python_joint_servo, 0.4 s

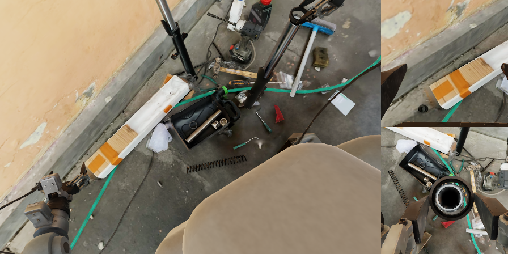R joints -52 -49 2 97 82 -18 -64, 378 -444 650, 30 30 -91, 71 -70 0, 51. L joints 105 -44 -56 -126 -47 36 6, 413 329 380, 77 -22 -60, -26 -97 2, 101. Camera 111 51 1205, 25 -15 -96, -51 -86 0
right.servo_j([-0.915, -0.859, 0.038, 1.701, 1.426, -0.311, -1.117])
right.gripper.move(0.051)
left.servo_j([1.841, -0.773, -0.975, -2.200, -0.827, 0.622, 0.103])
left.gripper.move(0.101)

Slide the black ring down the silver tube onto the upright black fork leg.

right.servo_j([-0.916, -0.853, 0.034, 1.711, 1.425, -0.308, -1.106])
right.gripper.move(0.035)
